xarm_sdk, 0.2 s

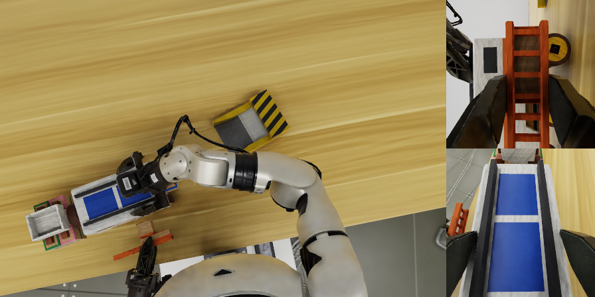R 220 161 163, -12 76 -64, 98 19 4, 79. L 116 148 72, 93 -36 0, 0 1 -100, 31. Camera 126 -11 894, 19 -4 -98, -18 -98 0
right.set_servo_cartesian([219.5, 161.3, 162.7, 176.2, -50.4, 103.8])
right.set_gripper_position(839)
left.set_servo_cartesian([116.4, 147.8, 72.4, -90.1, 0.6, -110.9])
left.set_gripper_position(331)

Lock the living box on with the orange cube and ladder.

right.set_servo_cartesian([219.5, 161.3, 162.7, 176.1, -50.4, 103.9])
right.set_gripper_position(849)
left.set_servo_cartesian([124.5, 148.8, 73.2, -90.0, 0.1, -110.6])
left.set_gripper_position(0)
